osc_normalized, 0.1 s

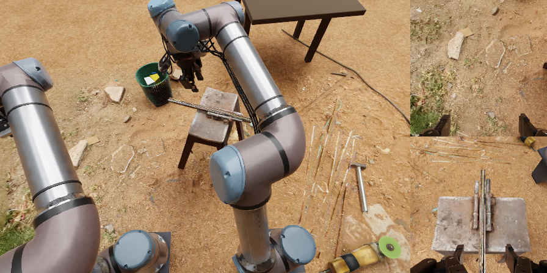R 546 50 167, -5 -29 -95, -94 33 -5, 58. L 329 596 187, 4 2 -100, 8 -100 -2, 87. Camera -83 31 806, 52 -1 -85, -3 -100 -1

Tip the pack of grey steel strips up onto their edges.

[0.000, 0.000, 0.000, 0.000, 0.000, -0.004, -0.37, 0.000, 0.000, 0.000, 0.000, 0.000, 0.000, -1.00]
